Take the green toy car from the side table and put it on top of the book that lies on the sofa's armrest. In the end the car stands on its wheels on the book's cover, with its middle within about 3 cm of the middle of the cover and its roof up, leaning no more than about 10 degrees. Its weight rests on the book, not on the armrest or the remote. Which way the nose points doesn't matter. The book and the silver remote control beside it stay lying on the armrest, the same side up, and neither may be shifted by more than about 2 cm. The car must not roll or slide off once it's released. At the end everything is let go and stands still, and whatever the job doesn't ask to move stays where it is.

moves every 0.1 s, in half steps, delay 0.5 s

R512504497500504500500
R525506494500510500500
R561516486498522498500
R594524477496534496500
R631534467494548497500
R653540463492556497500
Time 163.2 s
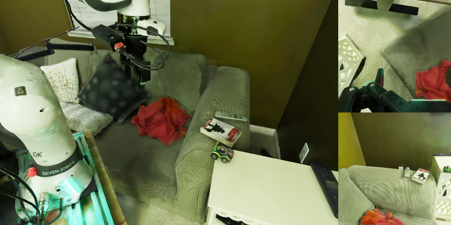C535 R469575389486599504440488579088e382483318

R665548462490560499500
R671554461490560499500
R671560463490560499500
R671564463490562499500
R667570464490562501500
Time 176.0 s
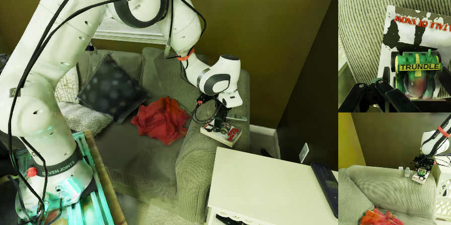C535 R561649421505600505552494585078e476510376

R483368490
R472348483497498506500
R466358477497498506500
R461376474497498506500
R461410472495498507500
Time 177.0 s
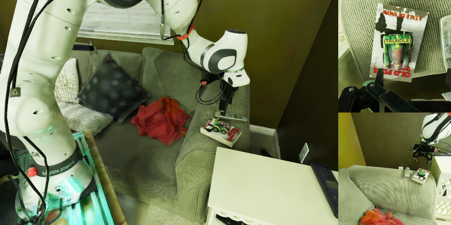C535 R564625423507600507552490585088e469499372

R472484481494498505500
R474482480494498505500
R476482484
R483484488
R489492493
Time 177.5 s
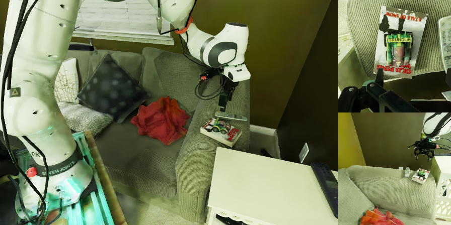C535 R563621422506600507552491585088e467496370

R495498494
R502504498
R504506500
R506504501
R506504501
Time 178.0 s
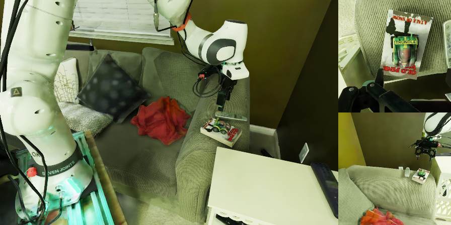C535 R559618420504600505552494585088e465494370

R506504501
R506504501
R506504503
R506504503
R506504503
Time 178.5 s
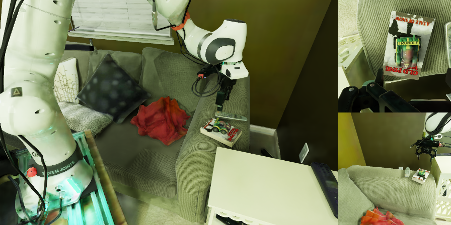C535 R558618420504600504551494586088e464493369

R506504503
R506502503
R506500503
R506500501
hold
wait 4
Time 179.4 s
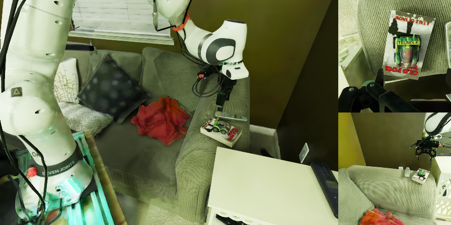C535 R559618420504600504551494586088e464494370

hold
hold
hold
hold
hold
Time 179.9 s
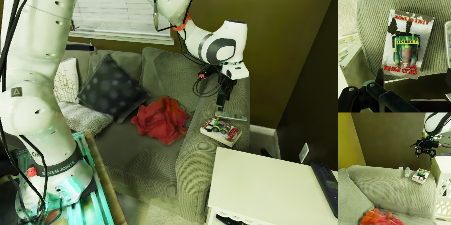C535 R559619420504600504551494586088e465494370

hold
hold
hold
hold
hold
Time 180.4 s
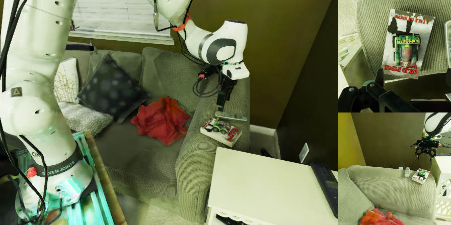C535 R559619420504600504551494586088e465494370

done
